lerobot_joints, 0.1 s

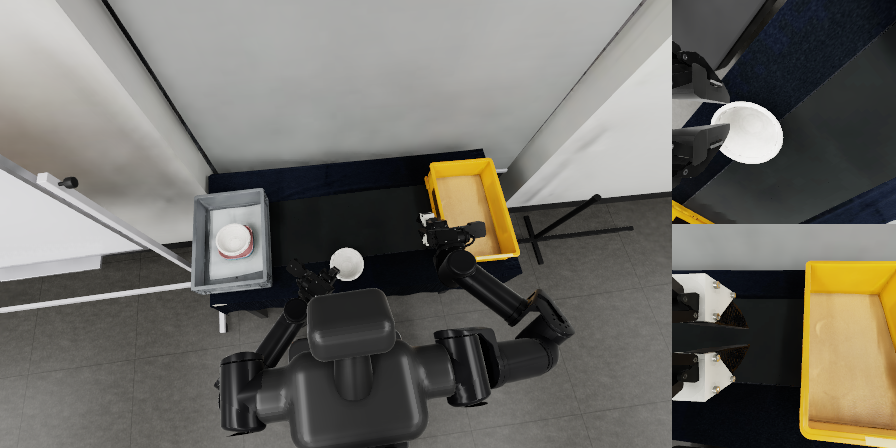R joints -5 -61 28 -123 -145 -40 -56, 481 -330 192, 47 1 -88, -88 -3 -47, 26. L joints 1 20 -39 -103 100 3 60, 345 11 106, 32 -30 -90, 65 -62 44, 26. Camera 45 17 1477, 35 -2 -94, -11 -99 -2
{"right_j1.pos": -5.0, "right_j2.pos": -60.6, "right_j3.pos": 27.8, "right_j4.pos": -123.0, "right_j5.pos": -145.0, "right_j6.pos": -40.5, "right_j7.pos": -56.1, "right_grip.pos": 31, "left_j1.pos": 1.4, "left_j2.pos": 19.9, "left_j3.pos": -39.4, "left_j4.pos": -102.8, "left_j5.pos": 100.3, "left_j6.pos": 3.3, "left_j7.pos": 60.1, "left_grip.pos": 31}

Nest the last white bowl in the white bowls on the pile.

{"right_j1.pos": -5.0, "right_j2.pos": -60.6, "right_j3.pos": 27.8, "right_j4.pos": -123.0, "right_j5.pos": -145.0, "right_j6.pos": -40.5, "right_j7.pos": -56.1, "right_grip.pos": 31, "left_j1.pos": 1.0, "left_j2.pos": 19.5, "left_j3.pos": -39.8, "left_j4.pos": -100.8, "left_j5.pos": 100.2, "left_j6.pos": 3.3, "left_j7.pos": 58.5, "left_grip.pos": 31}
